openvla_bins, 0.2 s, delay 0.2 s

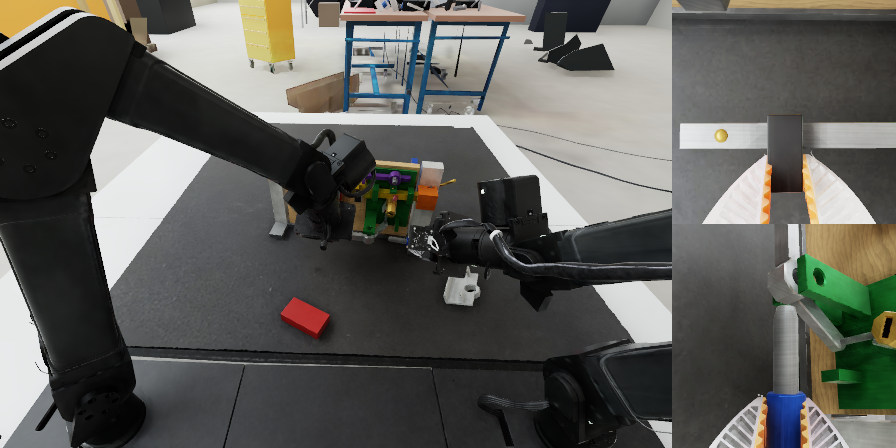R 147 34 553, -52 0 85, 14 -99 9, 15. L -12 21 603, 8 35 93, 99 11 -13, 13. Camera 487, 0 -76 -65

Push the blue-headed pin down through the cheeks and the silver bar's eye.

128 128 128 128 128 128 0 128 128 128 128 128 128 28
